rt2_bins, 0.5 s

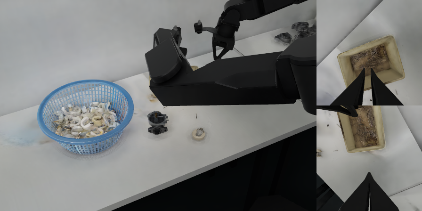R 440 -218 121, 13 18 -97, 50 -86 -9, 0. L 549 -108 88, 16 -37 -91, -93 -37 -1, 13. Camera -98 795 839, 48 -61 -64, -79 -62 0

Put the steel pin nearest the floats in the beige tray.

0 128 128 128 128 128 128 255 104 173 129 136 132 83 219
